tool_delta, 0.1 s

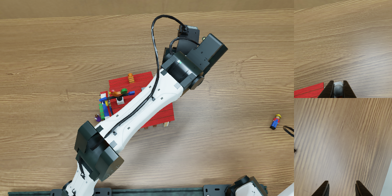R 482 733 81, 39 91 14, 35 0 -94, 25. L 89 658 377, -10 70 71, 98 18 -4, 8. Camera 906, 0 94 34, 100 0 0

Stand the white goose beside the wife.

R500500500500500500499 L539447438487502508492
